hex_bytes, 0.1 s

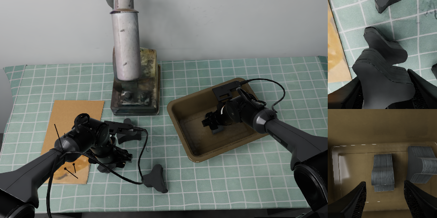R 159 779 353, -10 96 26, 94 0 35, 55. L -182 775 212, -2 100 -4, 99 1 -16, 56. Camera 853, -2 89 45, 100 3 0

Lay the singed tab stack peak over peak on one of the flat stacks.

80480184F8008008006F980E801830800800800809
